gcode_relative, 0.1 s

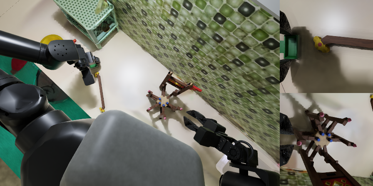R 301 -115 194, 10 56 -82, 92 26 29, 18. L 199 446 16, 11 17 -98, -86 50 0, 45. Camera 160 37 851, 11 10 -99, 67 -74 0

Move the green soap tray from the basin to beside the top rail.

T1 G91 G1 X0.0 Y0.0 Z0.0 A0.0 B0.0 C0.0 S18.6
T2 G91 G1 X0.0 Y0.0 Z0.0 A0.0 B0.0 C0.0 S5.9
